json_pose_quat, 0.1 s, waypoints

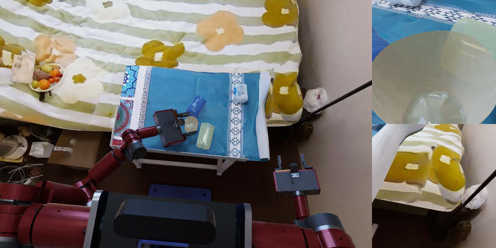R 293 -441 126, 93 -1 -36, 11 -95 31, 78. L 423 -27 72, 39 -84 -39, -91 -42 0, 78. Camera 69 -25 1154, 31 1 -95, 8 -100 1
{"right": {"position": [0.293, -0.441, 0.126], "rotation": [0.096, 0.815, 0.135, 0.555], "gripper": 0.078}, "left": {"position": [0.423, -0.027, 0.072], "rotation": [0.298, 0.703, -0.446, 0.466], "gripper": 0.078}}

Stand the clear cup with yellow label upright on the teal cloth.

{"left": {"position": [0.417, -0.014, 0.083]}}
